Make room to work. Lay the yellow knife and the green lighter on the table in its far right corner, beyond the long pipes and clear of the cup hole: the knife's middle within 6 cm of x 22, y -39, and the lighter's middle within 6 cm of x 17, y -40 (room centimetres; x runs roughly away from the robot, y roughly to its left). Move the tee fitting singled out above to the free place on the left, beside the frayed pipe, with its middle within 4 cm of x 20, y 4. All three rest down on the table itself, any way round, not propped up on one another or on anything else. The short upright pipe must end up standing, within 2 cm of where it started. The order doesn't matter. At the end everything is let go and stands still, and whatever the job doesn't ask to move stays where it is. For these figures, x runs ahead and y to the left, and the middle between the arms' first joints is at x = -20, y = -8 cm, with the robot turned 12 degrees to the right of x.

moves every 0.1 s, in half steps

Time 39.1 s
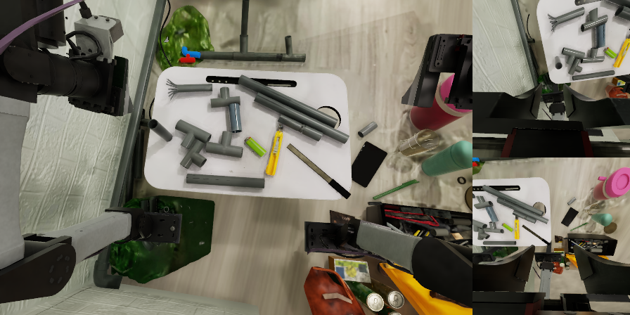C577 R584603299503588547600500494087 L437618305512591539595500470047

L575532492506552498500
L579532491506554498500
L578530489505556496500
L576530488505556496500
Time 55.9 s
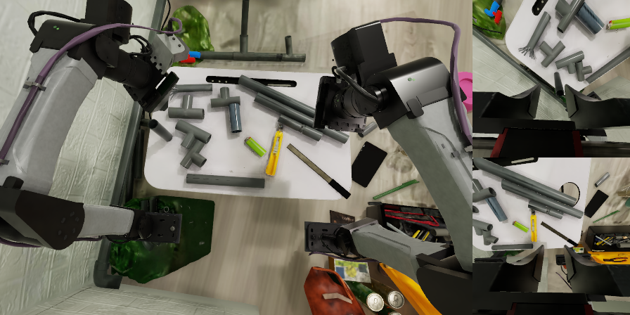C577 R546634298503595532599501487044 L448637319531592523564498423054

R440556516496518499500 L449416482510444497500
R440556514498518499500 L448418480510446497500
R439558512498518499500 L448416480510446499500
R440560510498516499500 L446418481510444499500
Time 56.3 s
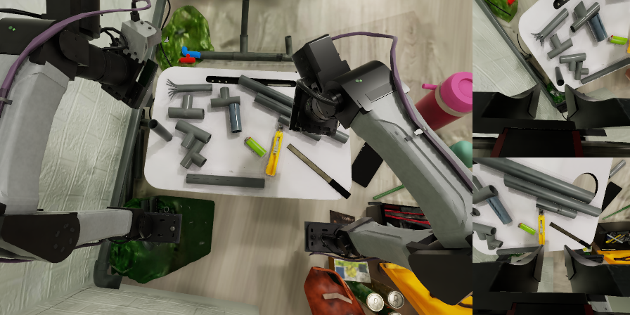C577 R537642299504596529599501483044 L441630317526592531580498440054

R443562511498516499500 L444416479510444499500
R445566511498516499500 L441416476512444498500
R453572510498514499500 L438414475513444500500
R463574509498512499500 L441416472511448501500
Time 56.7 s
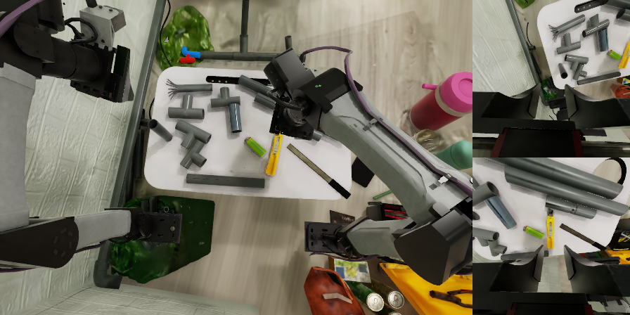C577 R527651300504597525598502479044 L433621315517591538593498464054

R478556509499510498500 L457430475511462501500
R488544508501508498500 L461438476509468502500
R492536507504506499500 L465444475507472502500
R497536503503504497500 L465442479509474503500
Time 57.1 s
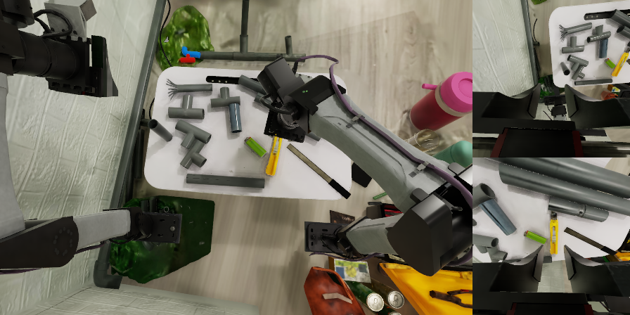C577 R525659300504597525597502476044 L427613313510590543598497483054

R498536501 L469448482509478503500
R499528502 L476460484507484504500
R499524502 L479464486507486504500
R501522502 L479464487507488504500
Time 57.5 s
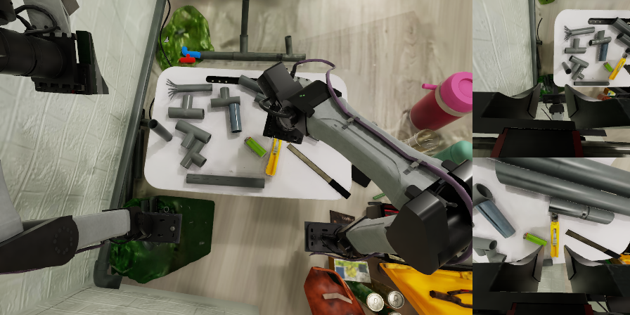C577 R524662301503597526597503475044 L424610312507590544599498490054

R502524499498504494500 L480464489507488504500
R504526499498504494500 L478462490507490504500
R503526497498502494500 L478466490507490504500
R505522496498502494500 L481470491505490503500
